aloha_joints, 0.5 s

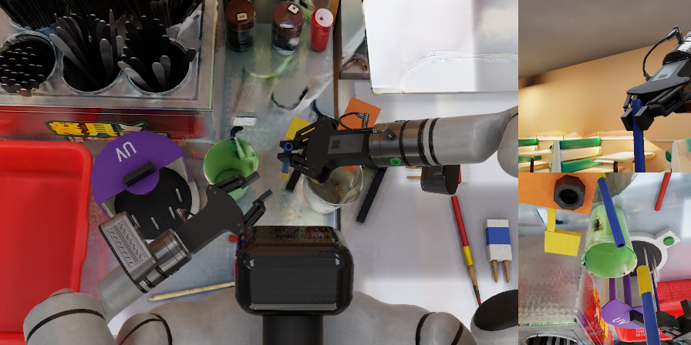R joints 41 47 -119 -123 -63 -34 -32, 278 -4 326, 16 80 -58, -98 20 0, 11. L joints 33 -117 107 93 52 69 -62, 247 38 257, 57 -81 16, -82 -57 -1, 27. Camera -62 38 1220, 33 0 -95, -1 -100 0
[0.572, -2.040, 1.867, 1.631, 0.912, 1.204, -1.083, 0.42, 0.716, 0.827, -2.074, -2.143, -1.103, -0.601, -0.552, 0.17]

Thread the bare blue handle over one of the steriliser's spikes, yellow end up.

[0.547, -2.022, 1.916, 1.613, 0.859, 1.165, -1.042, 0.43, 0.719, 0.826, -2.071, -2.147, -1.100, -0.599, -0.546, 0.00]
